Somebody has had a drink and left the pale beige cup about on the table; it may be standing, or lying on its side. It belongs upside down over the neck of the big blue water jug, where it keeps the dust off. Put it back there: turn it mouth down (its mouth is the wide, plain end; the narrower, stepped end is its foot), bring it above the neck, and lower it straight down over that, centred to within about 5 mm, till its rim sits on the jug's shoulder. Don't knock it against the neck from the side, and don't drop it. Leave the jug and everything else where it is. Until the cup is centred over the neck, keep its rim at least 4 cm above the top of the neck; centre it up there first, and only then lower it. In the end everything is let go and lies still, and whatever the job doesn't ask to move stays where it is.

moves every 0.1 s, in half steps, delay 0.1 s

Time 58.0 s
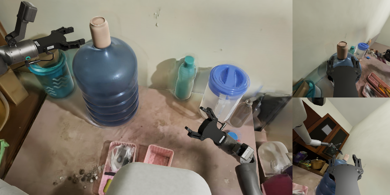C554 R539654342428432514559451564072e597699255 L442626406576517563564500423071e384652294

done
